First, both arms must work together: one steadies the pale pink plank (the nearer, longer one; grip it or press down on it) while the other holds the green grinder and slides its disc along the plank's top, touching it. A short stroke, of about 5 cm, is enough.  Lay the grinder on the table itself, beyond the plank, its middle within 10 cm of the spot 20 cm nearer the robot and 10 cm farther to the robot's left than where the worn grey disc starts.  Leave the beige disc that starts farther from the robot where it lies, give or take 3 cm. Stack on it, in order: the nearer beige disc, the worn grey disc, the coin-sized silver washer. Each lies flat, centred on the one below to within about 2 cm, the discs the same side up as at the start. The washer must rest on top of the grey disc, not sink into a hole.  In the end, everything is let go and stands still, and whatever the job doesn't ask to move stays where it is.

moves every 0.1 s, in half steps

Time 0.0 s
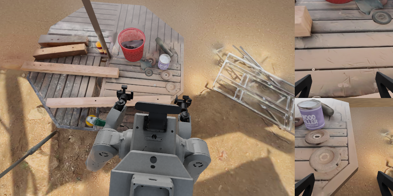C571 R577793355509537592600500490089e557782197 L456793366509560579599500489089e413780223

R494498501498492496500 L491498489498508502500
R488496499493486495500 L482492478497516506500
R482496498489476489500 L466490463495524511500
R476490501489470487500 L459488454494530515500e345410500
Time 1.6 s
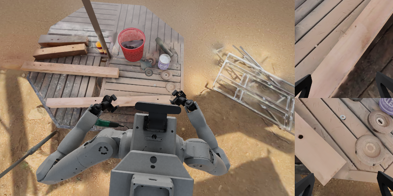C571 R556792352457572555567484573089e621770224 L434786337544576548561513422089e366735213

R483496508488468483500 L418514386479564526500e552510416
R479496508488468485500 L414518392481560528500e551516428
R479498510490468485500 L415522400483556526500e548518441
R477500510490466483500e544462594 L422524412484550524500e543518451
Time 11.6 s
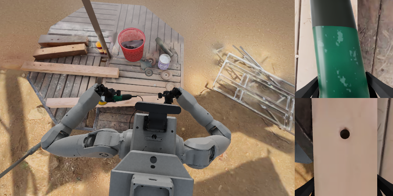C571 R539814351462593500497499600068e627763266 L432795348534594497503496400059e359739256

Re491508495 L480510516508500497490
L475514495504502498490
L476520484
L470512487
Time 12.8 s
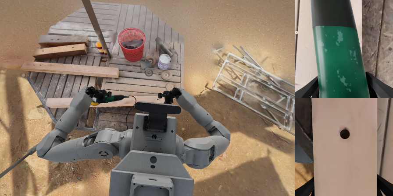C571 R539814351462593499497500600068e626764266 L415799347537593502503501400059e357736246

L471514493
L473512493
L473514491
Re492508497 L473514491
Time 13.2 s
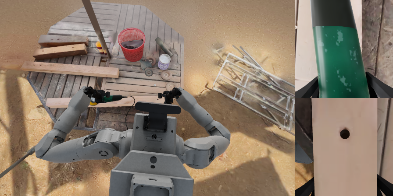C571 R539814351462593499497500600068e626764266 L412799347537593501502501400059e356734245

Re491508495 L473514493
L473516491
L477514492
L483514492
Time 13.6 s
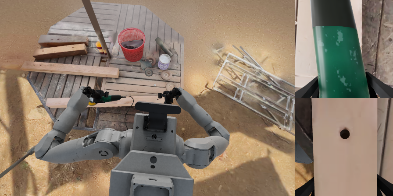C571 R539814351462593499497500600068e625765265 L409799347536593501502501400059e356734244

L487512493
L487512493
L487512493
L489514493
L489514493
L487512493
L487512495
L489512493
L487512493
L487512495
L489514493
L487512495
L486490505
L484468518
L498448522
L511428531
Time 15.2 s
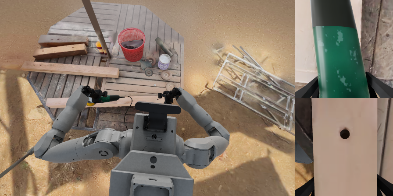C571 R539814351462593499497500600068e625765265 L406798347534594497505495400059e355733246

L524422536506504497490
L549424547510506495490
L566436551508506495490
L566440549508508497490
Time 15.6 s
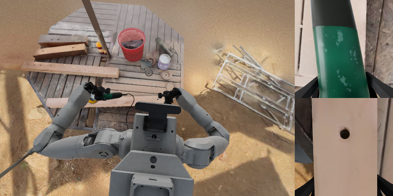C571 R539814351462593499497500600068e625765265 L414794351534594496504494400059e354730253

L547440541510506497490e491476549
R500500500500500500523 L539442546512504497490
R500500500500500500523 L534454541510504497490
R500500500500500500518 L540460536506506497490
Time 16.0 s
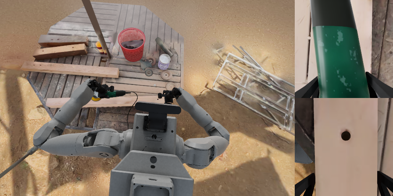C571 R539813351462592499497499600088e625765265 L421792355534594497502496400059e354729261

R502504502 L542458534506506497490
R502504502 L543454542508504497490
L539452546510504497490
Re491508495 L526452539510504495490
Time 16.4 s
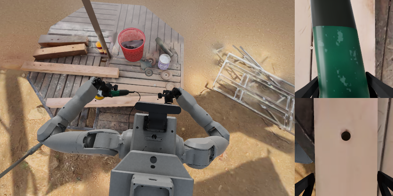C571 R539813351462592500497499600089e625765265 L427791358534594495500495400059e356732267

R504502502e491508495 L532456535510504495490
L533462531508502495490
R500504498 L548462535508504495490
L544458534506504495490
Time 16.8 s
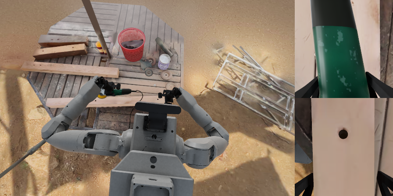C571 R539813351462592500497499600089e624766264 L433792360534594495499495400059e358736271

L555456543508504495490
L538454540510504495490
L549454547510504495490
L563458544506506495490
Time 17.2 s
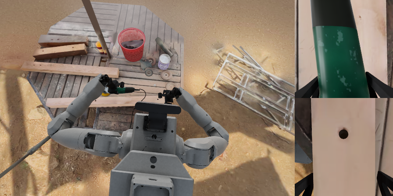C571 R539813351462592500497499600089e624766264 L440792365532594494497495400059e363741277

L578458550508506495490
L563452544509504491490e523508550
L559448542509504491490e520500552
L555452545506504497490
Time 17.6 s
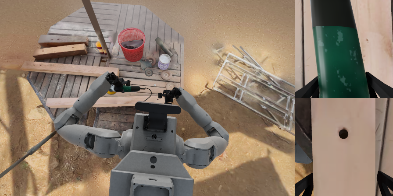C571 R539813351462592500497499600089e624766264 L451792369533594493495494400059e369746286

L566454555508504497490
L559452546509504491490
L562450538507506491490
L562458538506506495490e530496557
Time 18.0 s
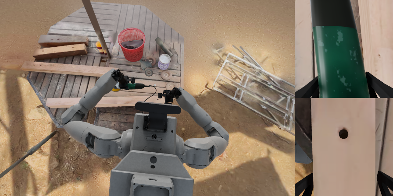C571 R539813351462592500497499600089e624766264 L461792375533594493493496400059e376750294

Re491508495 L571462547506506495490e537496566
Re491508495 L556452538507506491490
R496500498 L550464537507504491490
L550490535507504493490
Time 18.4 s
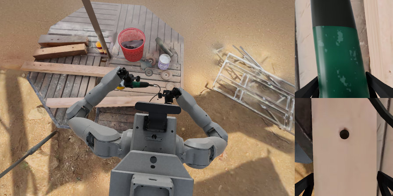C571 R539814351462593499497500600089e623767264 L470794380533594494491496400059e382752301

L546504531506504495490
L540516520503506494490e524508520
L527520511501506494490e515506508
L514510517505502493490
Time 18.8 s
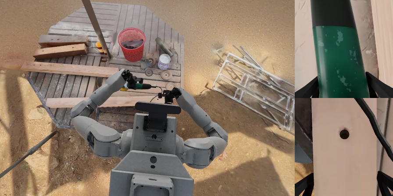C571 R539814351462593499497499600089e623767264 L475806381533594492490496401059e387755303

L506518521508500495490
L510524515505502493490
L513512511503502494490
L517504504501504494490
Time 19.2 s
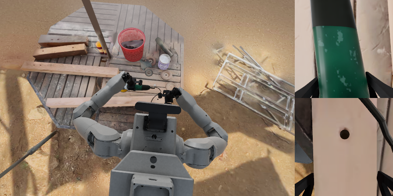C571 R539814351462593499497499600089e623767264 L474816381532595494491496400059e388758300

L517498504503504494490
L515482510505502493490
L513482509505502493490
L511488507503502494490
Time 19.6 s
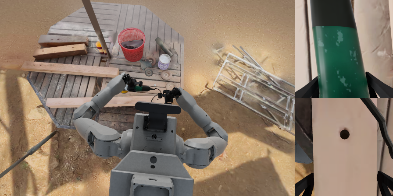C571 R539814351462593499497499600089e623767264 L474819381533594494490497401059e389759299

L513494505503502494490
L513494505504502496490
Re491508495 L512498503504502496490
Re491508495 L512504501504502496490
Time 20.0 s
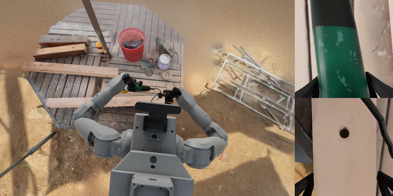C571 R540813351462593500497499600089e623768263 L474819381533594494491497400059e389760299

L512508501504502496490
R498502496 L512512499504504496490
L514514497504504496490
L512514497
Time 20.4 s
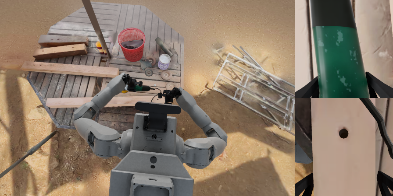C571 R539813351462593500497499600089e622768263 L474819381534594495490498401059e389760299

L512510499504502496526
L512508499504502498526
L510508495500502498520
L505504487
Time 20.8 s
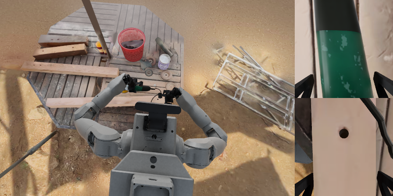C571 R539813351462593500497499600089e622768263 L476820382535594498490501400084e390761298

L503502492
L501502492
L503502490
L503502490
L503502490
L503502490
L503502490
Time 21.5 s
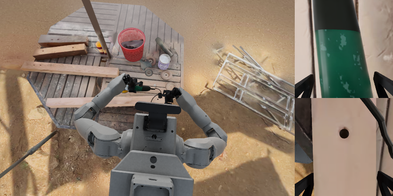C571 R539813351462593500497499600089e622768263 L476820382535594497490501401084e390761298

L503502494
L502502496
hold
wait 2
R500474500 L498478498
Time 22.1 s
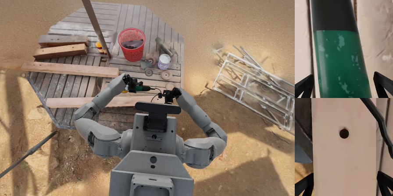C571 R539813351462592499497500600089e622768263 L476820381536593496489500401084e389760298

R500448500 L494454499
R514436523500502500479 L484424502
R537436548502504498479 L471404509
R551462565502504496489 L461410514
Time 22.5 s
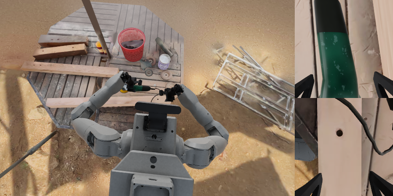C571 R542803355463593499497500600067e624765267 L473807380536593494488499401084e385756299

R553488565 L459428510
R551504565502504498500 L458442504
R530504537e514478523 L474468499
R528500537e515474529 L480476502
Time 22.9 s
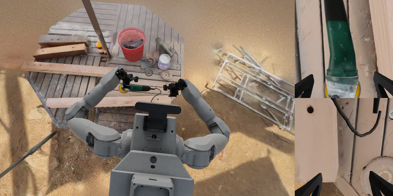C571 R550803364463593499498500600067e626762273 L467797381536593495488500401084e379751299

R542496552500502498500 L480474502
R558498570502504496500 L476466501
R535496547 L479474506
R528510539 L488488505
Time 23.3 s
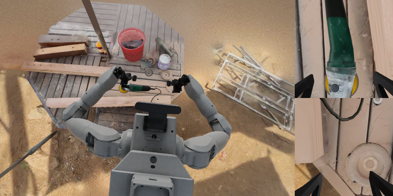C571 R558803374465594500500499600067e627759278 L463792382536593496489500401084e377748299

R528524541500502500500e499490524 L498496502
R530528539e501488524
R519528524 Le494490503
R509528513 Le492490503
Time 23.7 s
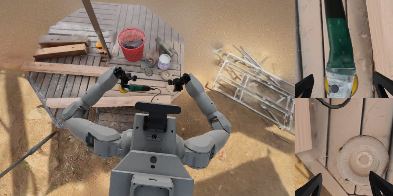C571 R562809379466594500500500600067e626758281 L464793381536593494488499401084e377748299

R502534504
R498530500 L494494505
R498526498 L496496504
R498520500 L498496504
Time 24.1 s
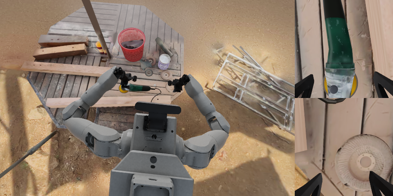C571 R562814379465594500500500600067e625760280 L464793381536593494488499401084e377747299

R500518502 L498496502
R500516502
R500518502
R502518502
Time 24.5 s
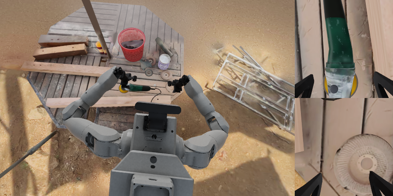C571 R562817379465594500500500600067e624761280 L464793381536593495488499401084e377747299

R502514502
R500508500
hold
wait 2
R498514502
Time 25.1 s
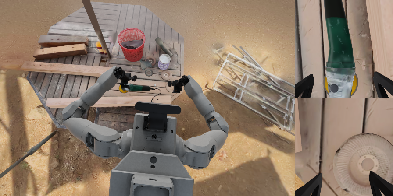C571 R562819380465594500501500600067e623761280 L464793381536593495488499401084e376747299

R494526503
R492532501
R492530499
R496522500
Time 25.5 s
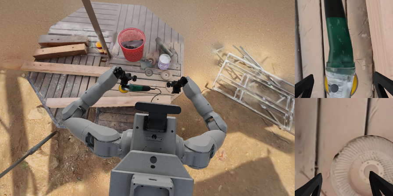C571 R561824380465594500500500600067e621763280 L464793381536593495488499401084e376747299

R502516502
R502512502
R502514500
R500514500
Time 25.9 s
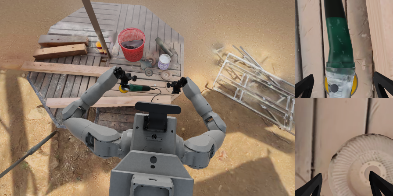C571 R561826380465594500501500600067e621763280 L464793381536593495488499401084e376747299

R500514500
R500514500
R500516500
R500518500
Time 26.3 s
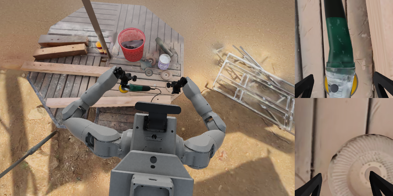C571 R561827380465594500500500600068e620764280 L464793381536593495488499401084e376747299

R500520500
R500518500502502498466
R500518500502502498466
R500518504504502498479
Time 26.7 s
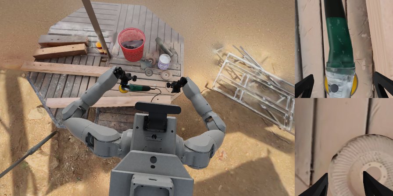C571 R561827380464593499500500600049e620764280 L464793381536593495488499401084e376747299

R504520498502502496486
R504516498502502498486
R504516498500502498486
R502490502
R501462506
R496434521
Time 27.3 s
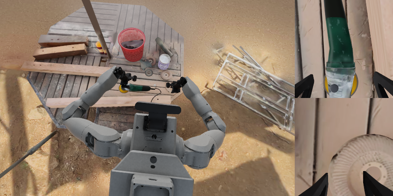C571 R560825379465594498500502600049e620763282 L464793381536593495488499401084e376747299

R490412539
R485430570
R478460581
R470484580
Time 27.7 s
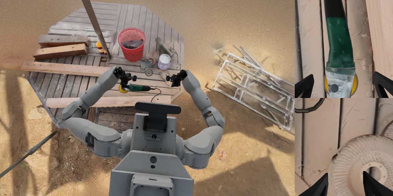C571 R558814392466594500502500600049e617760291 L464793381536593495488499401084e376747299

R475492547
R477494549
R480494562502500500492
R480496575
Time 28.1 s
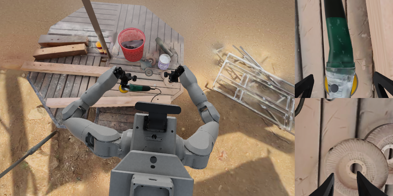C571 R555815402466594500501501600032e610760299 L464793381536593495488499401084e376747299

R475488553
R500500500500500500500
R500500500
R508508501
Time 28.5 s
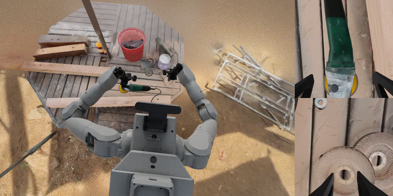C571 R552815405466594500501500600033e606759303 L464793381536593495488499401084e376747299

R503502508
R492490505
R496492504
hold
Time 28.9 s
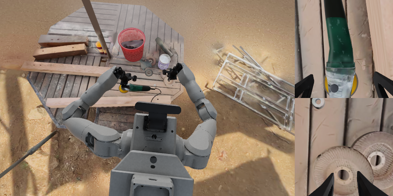C571 R552814406466594500501500600033e606759303 L464793381536593495488499401084e376747299

hold
hold
R505496485506500501535
R509498471510500503535
R513504470506500501522
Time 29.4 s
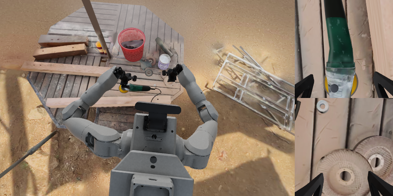C571 R551813403465594504499495600065e608760300 L464793381536593495488499401084e376747299

R521516472502502500505
R514508476504500500500
R506502479506500501500
R506502485
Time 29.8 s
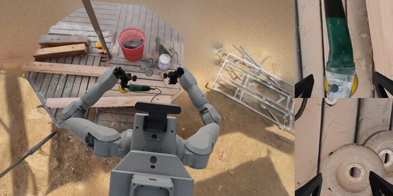C571 R553814399465593507499492600067e612761295 L464793381536593495488499401084e376747299

R509508487
R509510487
R507510487
R507510487
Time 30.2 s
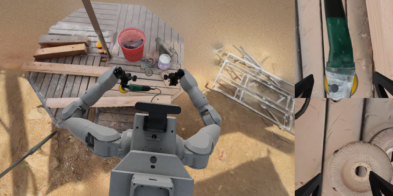C571 R554816397465593507499492600067e613762293 L464793381536593495488499401084e376747299

R505508491
R504502496
hold
hold
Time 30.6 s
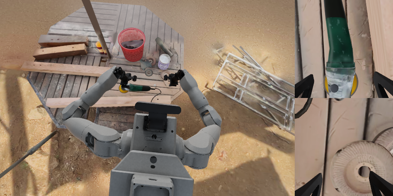C571 R554817396465593507499493600067e614762292 L464792381536593495488499401084e376747299

hold
R504500502
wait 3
R504518498
R508532495500500498500
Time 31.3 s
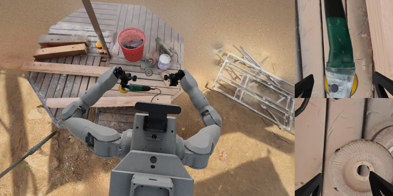C571 R555818396465593508500492600067e614762291 L464792381536593495488499401084e376747299

R507538491
R503532494
R500526496
R498520498
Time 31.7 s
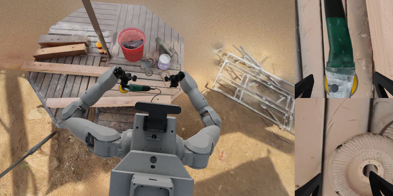C571 R557823396465593507501493600067e613763290 L464792381536593495488499401084e376747299

R496516498
R496516498
R498516498
R498516498
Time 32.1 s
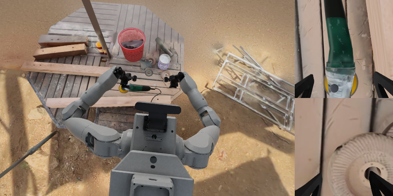C571 R557826396465593507501493600067e612764290 L464792381536593495488499401084e376747299

R498516498
R496514498
R498514498
R498516498
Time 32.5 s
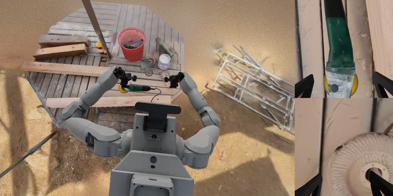C571 R557826396465593507501493600067e612764290 L464792381536593495488499401084e376747299

R496516498500500498467
R498516498500500498467
R498514502502500498479
R498514500502500498482
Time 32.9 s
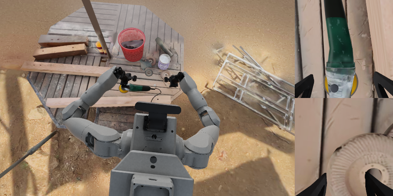C571 R556826396465593506501493600053e612764291 L464792381536593495488499401084e376747299

R498514498502500498482
R500514498502500498482
R498496502
R496476504
R495460511
R492446519
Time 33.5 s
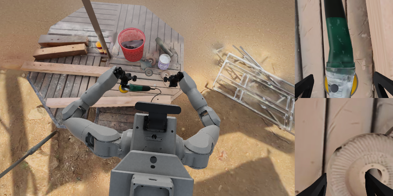C571 R555823396466594506500494600053e611763292 L464792381536593495488499401084e376747299

R490458539494500497490
R485472552487500495490
R484484544492500497490
R475488535494498499490
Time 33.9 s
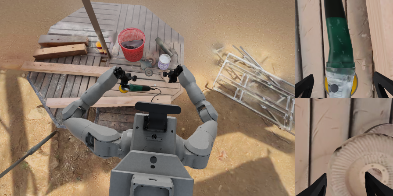C571 R553818404468595501501500600053e607760301 L464792381536593495488499401084e376747299

R481498528492498497490
R489502529492498497490
R489494525
R486490524498498498490
